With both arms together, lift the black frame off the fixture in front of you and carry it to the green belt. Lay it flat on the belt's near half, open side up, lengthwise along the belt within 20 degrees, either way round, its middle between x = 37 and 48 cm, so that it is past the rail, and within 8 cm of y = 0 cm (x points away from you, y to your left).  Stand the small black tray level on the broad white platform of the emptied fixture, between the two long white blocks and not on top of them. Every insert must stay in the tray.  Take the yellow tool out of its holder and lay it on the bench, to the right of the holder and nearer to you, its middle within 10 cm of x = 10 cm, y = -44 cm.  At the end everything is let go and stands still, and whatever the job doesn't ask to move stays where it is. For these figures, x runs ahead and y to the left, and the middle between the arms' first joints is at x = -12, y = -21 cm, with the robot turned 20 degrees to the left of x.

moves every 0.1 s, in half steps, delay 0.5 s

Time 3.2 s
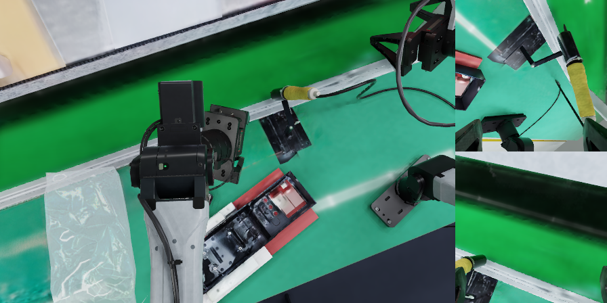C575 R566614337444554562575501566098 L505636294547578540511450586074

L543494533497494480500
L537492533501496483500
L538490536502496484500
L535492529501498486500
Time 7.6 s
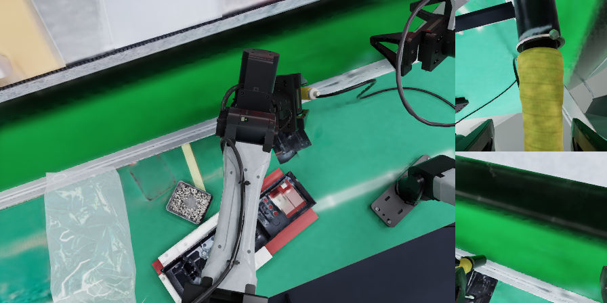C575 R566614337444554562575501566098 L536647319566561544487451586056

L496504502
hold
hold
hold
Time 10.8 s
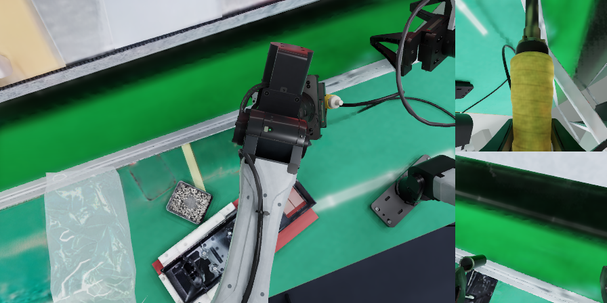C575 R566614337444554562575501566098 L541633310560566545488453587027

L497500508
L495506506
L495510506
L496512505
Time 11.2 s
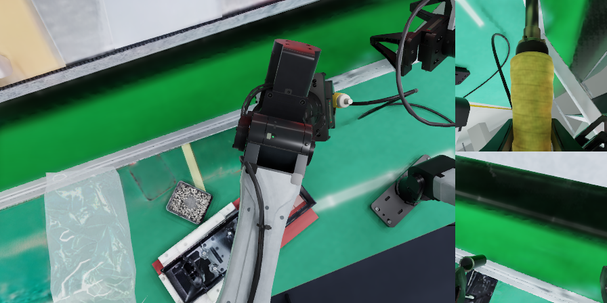C575 R566614337444554562575501566098 L542625308563563546485452586027

L496512505
L496512505
L499512504
L500512503
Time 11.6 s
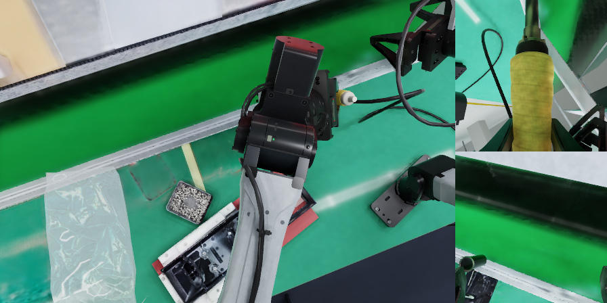C575 R566614337444554562575501566098 L543623308564561546485450586027

L500512503
L499510504
L506512499502506507490
L513514492508512513490
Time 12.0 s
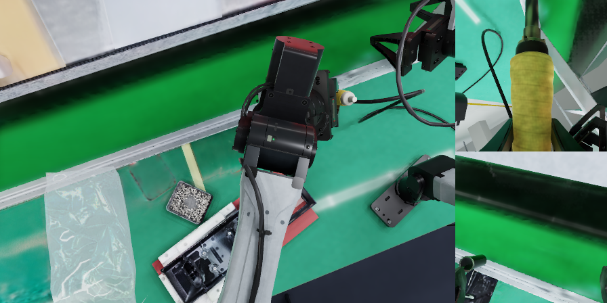C575 R566614337444554562575501566098 L543623308564561546486450585027

L521516483513520522490
L530518477518526529490
L537520475522532534490
L534520478526534535490
L531528483528534536490
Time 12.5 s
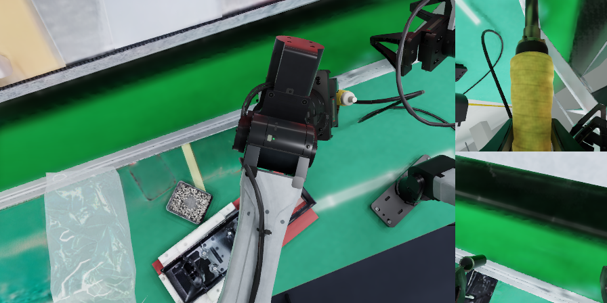C575 R566614337444554562575501566098 L543623308564561546488449585027

L525538484527534538490
L523548483524534541490
L522560481523534543490
L521572483523534543490
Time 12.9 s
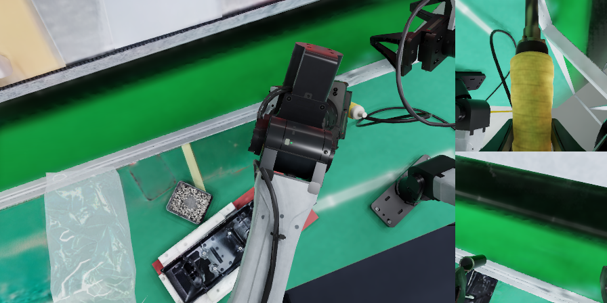C575 R566614337444554562575501566098 L548625303563566542506442581027

L516584485520534543490
L514580485523534543490
L514576488525534544490
L514576485525534544490
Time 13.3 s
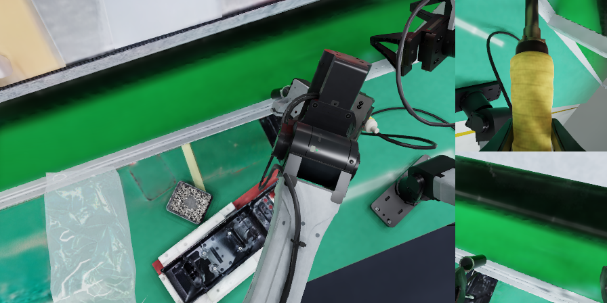C575 R566614337444554562575501566098 L553627300560569541530433568027

L512572487526534542490
L511576486525534544490
L506576485525534544490
L508574486525534544490
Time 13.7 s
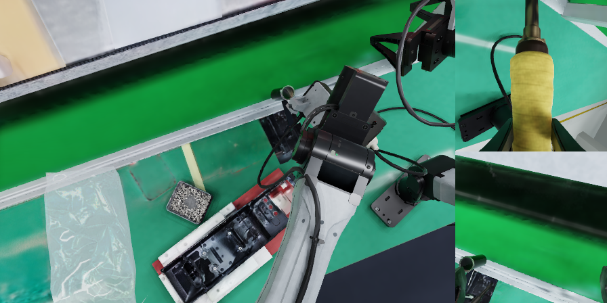C575 R566614337444554562575501566098 L558637298555575538554434553027

L508576483525534544490
L508576486525534544490
L506580485523532545490
L506580485523532545490
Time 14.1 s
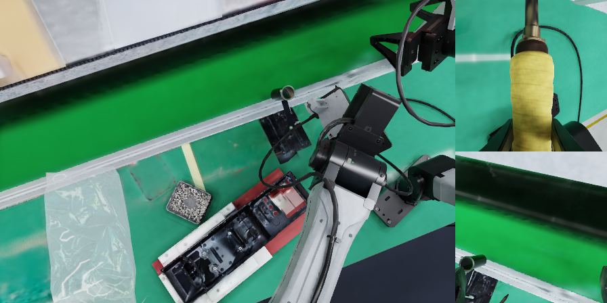C575 R566614337444554562575501566098 L562646295549579538573439532027

L504586485522532547490
L504592485521532549490
L501594486521532549490
L500596490521530546490
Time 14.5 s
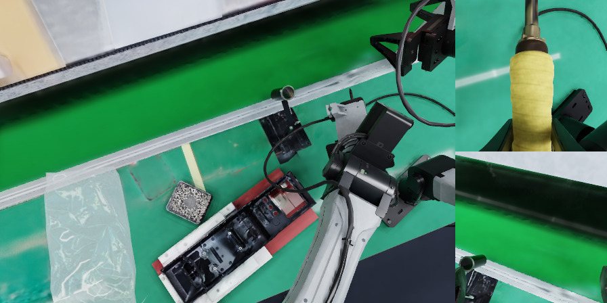C575 R566614337444554562575501566098 L566655293543581541586450509027

L496594492520528543490
L489578494513520535490
L484572495510514533490
L486564499509512527490
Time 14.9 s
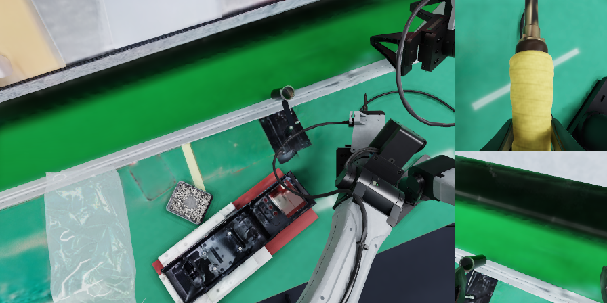C575 R566614337444554562575501566098 L570664292536582545593466486027

L488562499508510526490
L486562495505508524490
L485554494503506520490
L485548494502504517490
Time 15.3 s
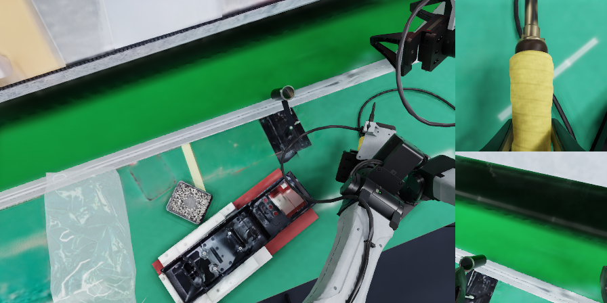C575 R566614337444554562575501566098 L573673291531582548594482470027

L486546495501502516490
L488548493501502516490
L488550493501502516490
L489548494502502517490
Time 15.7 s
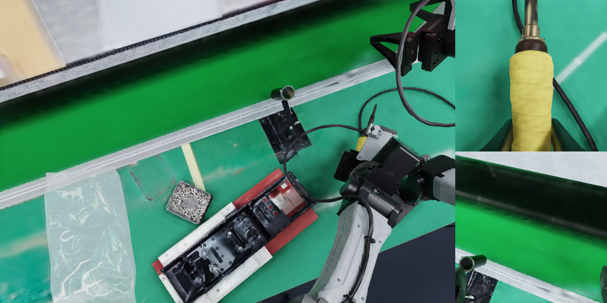C575 R566614337444554562575501566098 L573678293529581550592490463027

L488542493502502514490
L486536492500500513490
L486532489499498512490
L486532489497496510490
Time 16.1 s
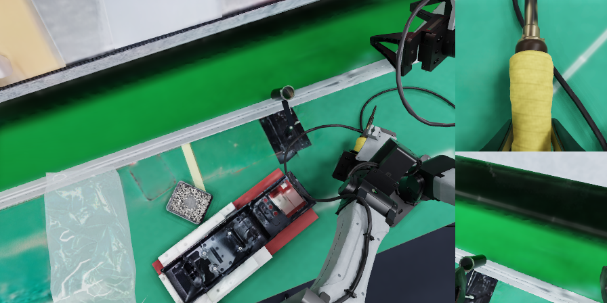C575 R566614337444554562575501566098 L573681293528581551591494460027

L486530489497496510490
L486530489497496510490
L486528489498498509490
L489522492498498506490
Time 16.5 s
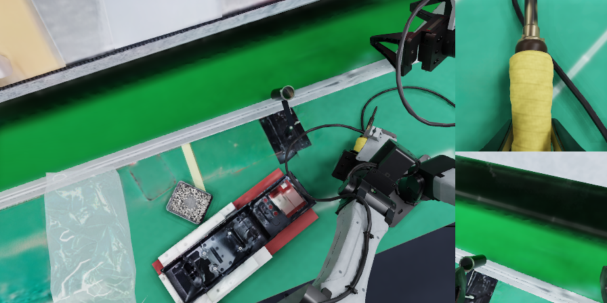C575 R566614337444554562575501566098 L573683294527581552591496458027

L495510496
hold
L502496501
L502496501
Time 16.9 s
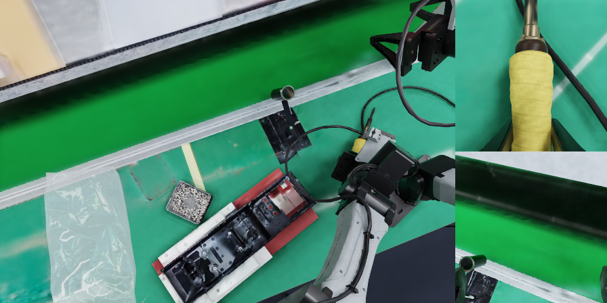C575 R566614337444554562575501566098 L573685293525582552591499458027

L502496501
L502496501
hold
hold
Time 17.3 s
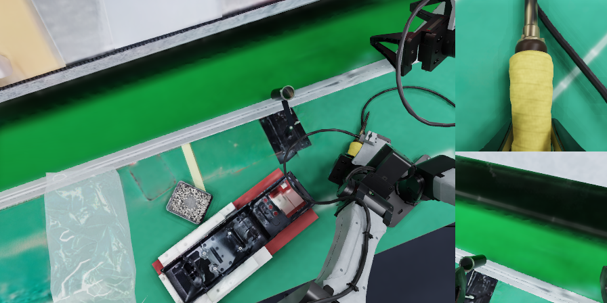C575 R566614337444554562575501566098 L571687292522583551591500459027

hold
hold
hold
L502498501500500500525
L502496501500500500525
L502498501500500500520
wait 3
L499482494
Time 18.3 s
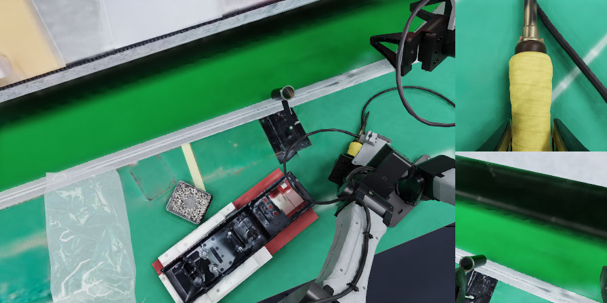C575 R566614337444554562575501566098 L571687293522583551591501459040

L497470490
L492444481
L491414476
L485390474506496495500
L477386470508494493500
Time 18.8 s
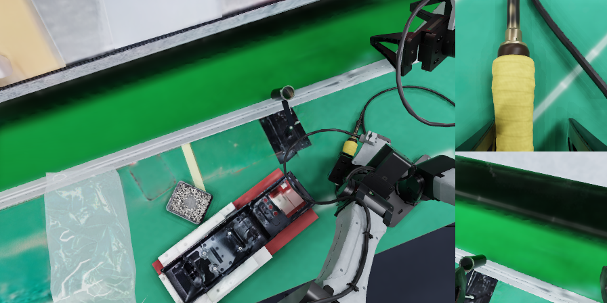C575 R566614337444554562575501566098 L571687293522583551591501459050

R491508488500494500500 L459406464505486496500
R484516478500488497500 L445428460503480500500
R471530458500478497490 L433442459504474501500
R461536443501468496490 L426446459504470501500
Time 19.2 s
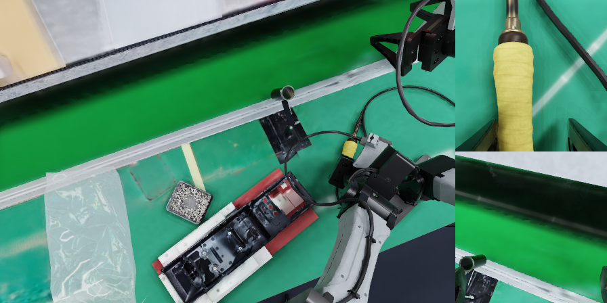C575 R566614337444554562575501566098 L570683289521584549591501458050

R455540433501462496488 L421448458507466500500
R452540434502460497493 L420450457507464500500
R454542432502458497490 L417460454507464500500
R454542432502458497493 L416466451507464500500
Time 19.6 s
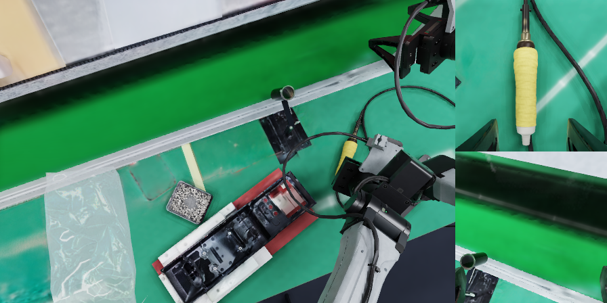C575 R565616336443555561573501568096 L566668285521583553593500463050

R456542432502458497490 L416474449507464500500
R459542431501458496493 L416480446506464502500
R462546431501458496490 L414488445506466502500
R463546429501456498493 L417492444507466500500
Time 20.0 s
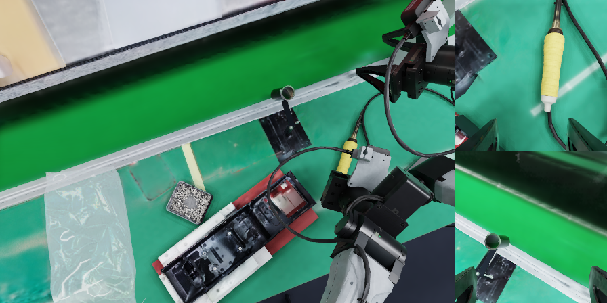C575 R559623326434557549560500580081 L556661278513581557597502476050

R466548429501456498491 L415498443507466500500
R470548427501456498494 L418502443506466502500
R473550427500454497491 L416504441506466502500
R476550426500454497494 L419506441508466503500
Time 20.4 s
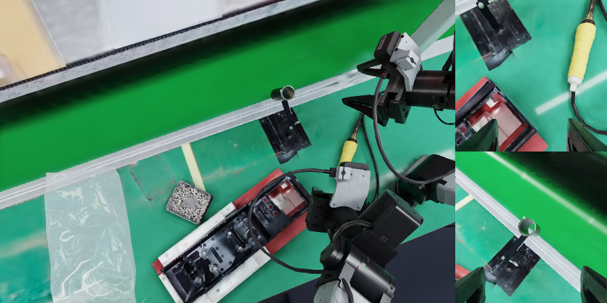C575 R552631316427560534541499591068 L545658270503580560600502491050

R480552427500452497491 L418506440509466502500
R481554425500452497494 L418506440509466502500
R486556426500450497492 L416508441509466502500
R487556425500450497495 L418508443509466502500
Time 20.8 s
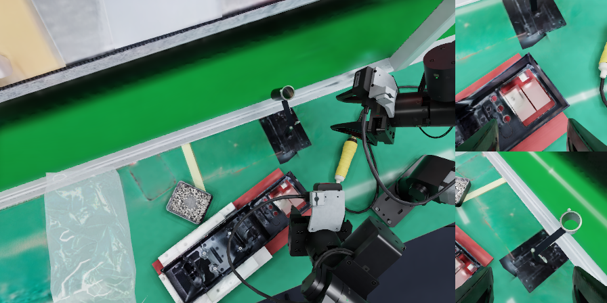C575 R547639305423562517520498598057 L534657261494579562600503506050

R490558424500450497492 L418510443508468503500
R491560423498450496495 L418510443508468503500
R492560424498450496493 L419510441509468502500
R490558424498452496495 L421510442509466502500
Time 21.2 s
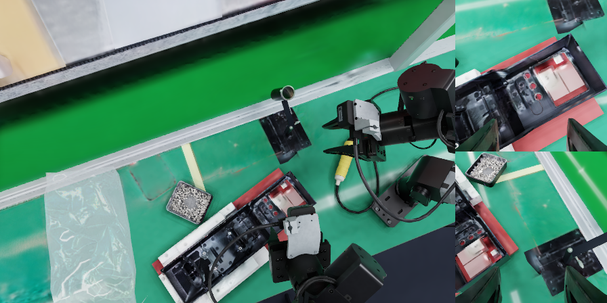C575 R544648294423564499498498600046 L523658252485577562598503520050

R488556423498456496495 L420512444509468502500
R486554422496458495500 L420516447509468502500
R482550424496464495500 L418520450509470502500
R480548430496470495500 L418524455508472503500
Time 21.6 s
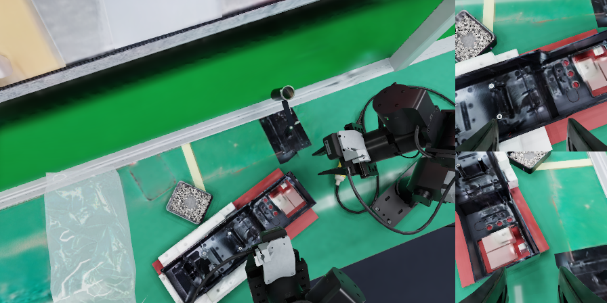C575 R542657284427566481473498596037 L512660243476576561594503533050

R489536449496480495500 L434520468506478505500
R497528465498490493500 L439520474504480505500
R497520475496494495500 L443522476502484507500
R496518479496496495500 L443524476502484507500
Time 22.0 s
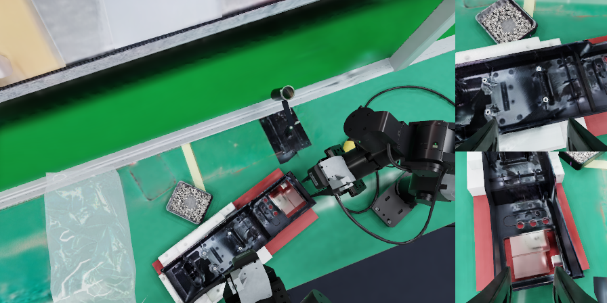C575 R539667272435568465452499588031 L502661234469575559589502545050

R499518482498498493500 L449522478502488507500
R499516484 L458518483501490506500
R500512490 L464516485500492507500
R502512494 L467516487498492509500
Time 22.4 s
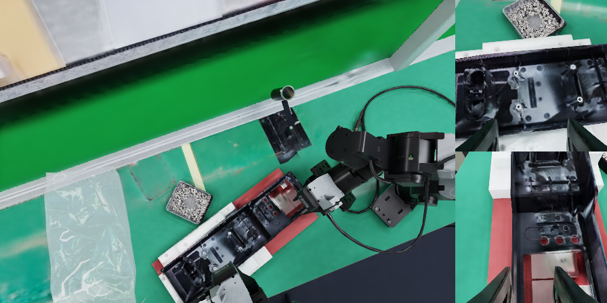C575 R536671265440568457441500581031 L495664229465573558585499553050

R504508495 L467518487498492509500
R504508495 L465516486500492507500
R505508494 L465516486500494507500
R505508494 L470514490500494507500
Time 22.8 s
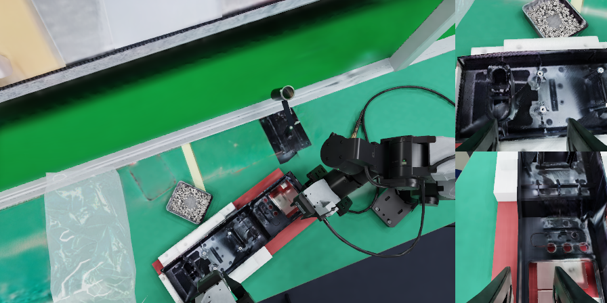C575 R535673262442568456440501580031 L490666227462573557582498557050

R504508495 L476512489497496508500
R501504498 L480512490497496508500
L482512491498496506500
L480512490498496506500
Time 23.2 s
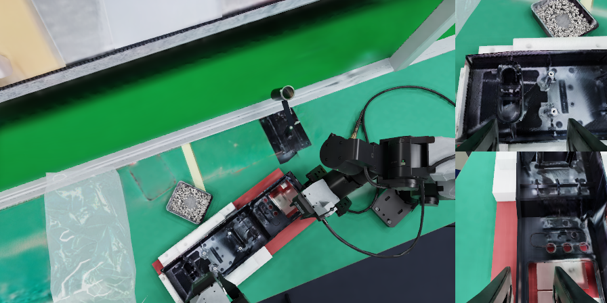C575 R535673262442568456440501580031 L487667226461573556581498559050

L480512490498496506500
L485506494498498506500
L490502497
L494502498
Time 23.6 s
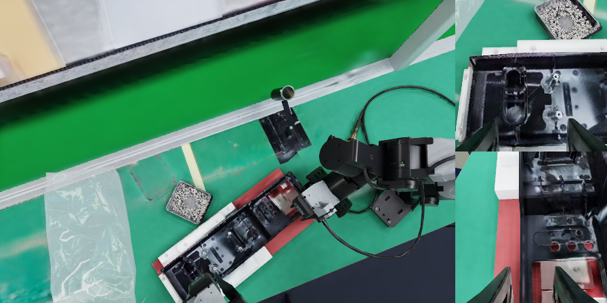C575 R535674262443569456440502580031 L486667226460572557581498559050

hold
hold
hold
hold
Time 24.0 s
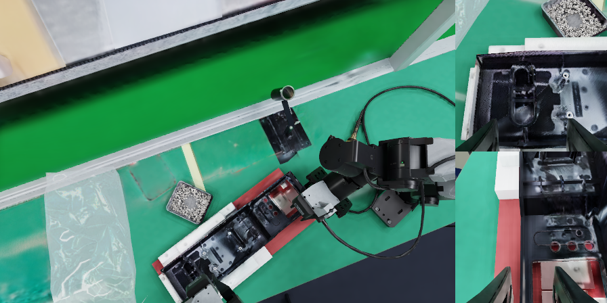C575 R535674262443569456440502580031 L484668225458572555580500560050

R493510490 L494508505
R487520480500498500500 L484518511
R485532476 L480526513
R486534479 L484530511494506501500
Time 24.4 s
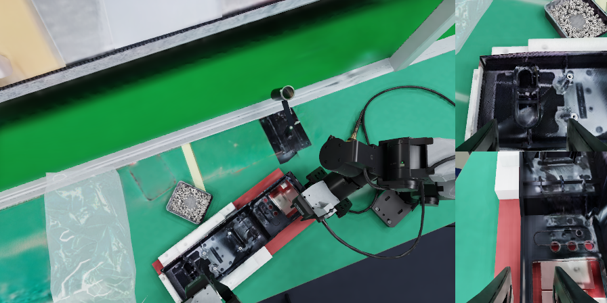C575 R535674262443569456440502580031 L484669224457572555580501560050

R486530485 L492528511493510500500
R488524489 L497526508491510498500
R494516495 L504520505491510498500
R494514495 L505518506492508497500
R491512496 L504516508495506496500
